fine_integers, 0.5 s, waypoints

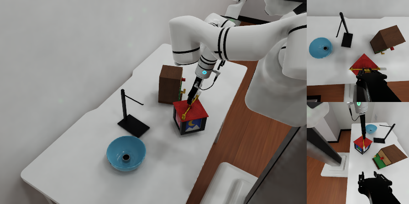R 273 -249 192, -1 51 -86, 100 2 0, 46. L 272 7 171, 17 0 -99, 1 -100 1, 26. Camera 53 686 799, 37 -63 -68, -85 -52 1
27313,-24882,19235,-18949,-19354,-5282,4569,27187,716,17082,31256,232,2601,2587

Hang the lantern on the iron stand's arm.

27310,-24877,19240,-18964,-19350,-5259,4560,38822,12755,18524,30815,-3855,2729,0
